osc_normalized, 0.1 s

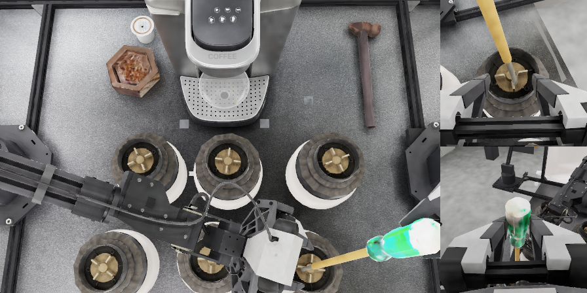R -144 -169 457, -45 86 -26, 89 46 -2, 24. L -175 -116 165, -23 -79 -57, -96 29 -1, 51. Camera -163 -2 805, 27 2 -96, 0 -100 -2

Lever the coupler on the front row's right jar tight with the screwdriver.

[0.001, -0.002, 0.000, 0.000, 0.000, 0.000, 1.00, 0.000, 0.000, 0.000, 0.000, 0.000, 0.000, -0.41]
